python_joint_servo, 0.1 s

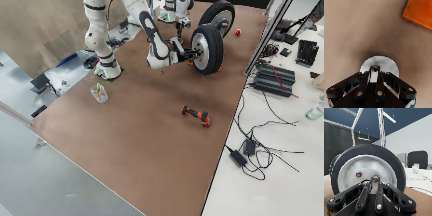R joints 28 17 -16 -136 143 110 -155, 617 -251 238, 68 74 0, 73 -67 -10, 20. L joints -52 15 -1 -144 0 158 -83, 285 162 27, -1 0 -100, 51 -86 0, 21. Camera 853 -1130 863, -29 48 -83, 87 50 -2
right.servo_j([0.482, 0.294, -0.281, -2.373, 2.496, 1.921, -2.701])
right.gripper.move(0.020)
left.servo_j([-0.915, 0.260, -0.016, -2.514, 0.000, 2.756, -1.442])
left.gripper.move(0.021)

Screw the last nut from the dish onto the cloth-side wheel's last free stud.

right.servo_j([0.487, 0.307, -0.276, -2.354, 2.505, 1.929, -2.699])
right.gripper.move(0.000)
left.servo_j([-0.914, 0.197, -0.017, -2.523, -0.002, 2.704, -1.440])
left.gripper.move(0.000)
